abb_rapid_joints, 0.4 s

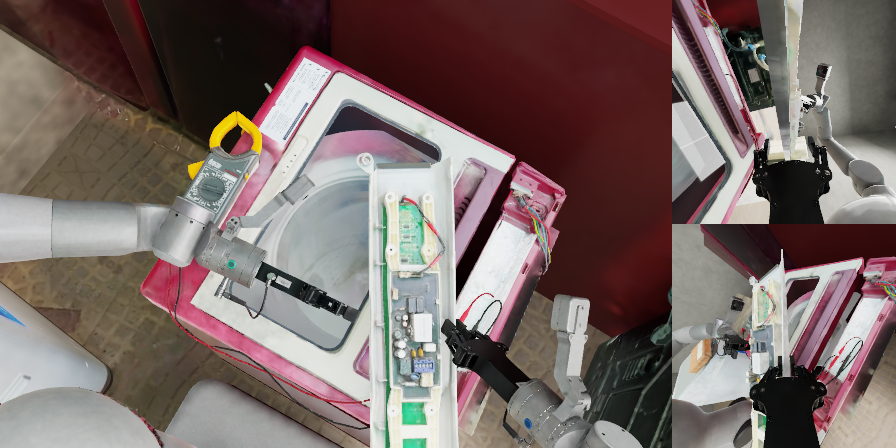R joints 1 75 -10 -108 96 46 23, 403 -191 146, 34 80 -50, 48 -60 -63, 14. L joints -57 49 89 -102 -131 25 -21, 353 -52 142, 8 -99 -10, -18 -11 98, 70. Camera 180 -137 1134, 26 16 -95, 49 -87 -1
T_ROB_R: MoveAbsJ [0.7,74.8,-10.1,-107.8,96.1,45.8,23.4], vmax, fine, tool0;
T_ROB_R: g_MoveTo 13.6;
T_ROB_L: MoveAbsJ [-57.3,48.7,89.2,-101.8,-130.8,25.1,-20.9], vmax, fine, tool0;
T_ROB_L: g_MoveTo 69.8;

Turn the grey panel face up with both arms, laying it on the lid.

T_ROB_R: g_MoveTo 0.0;
T_ROB_L: MoveAbsJ [-55.5,44.0,87.6,-100.3,-131.1,23.6,-17.8], vmax, fine, tool0;
T_ROB_L: g_MoveTo 70.2;
